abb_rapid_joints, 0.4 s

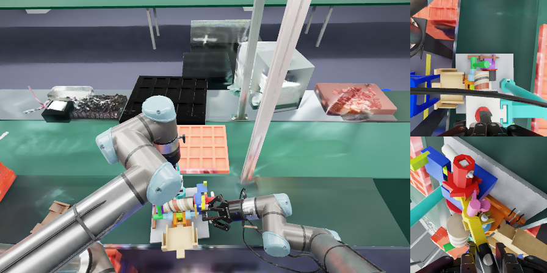R joints 84 -98 151 -135 -29 220, 302 31 128, 3 88 -48, -76 -29 -59, 30. L joints 44 -108 104 -85 -90 -324, 341 142 328, 0 0 -100, 99 14 0, 1. Camera -59 10 974, 68 4 -73, 5 -100 0
T_ROB_R: MoveAbsJ [83.8,-97.8,150.6,-135.3,-28.7,219.9], vmax, fine, tool0;
T_ROB_R: g_MoveTo 30.1;
T_ROB_L: MoveAbsJ [44.3,-108.5,103.9,-85.3,-90.4,-323.8], vmax, fine, tool0;
T_ROB_L: g_MoveTo 0.5;

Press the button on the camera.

T_ROB_R: MoveAbsJ [83.4,-96.7,151.7,-135.7,-29.0,212.9], vmax, fine, tool0;
T_ROB_R: g_MoveTo 29.5;
T_ROB_L: MoveAbsJ [44.3,-108.5,104.3,-85.7,-90.4,-323.8], vmax, fine, tool0;
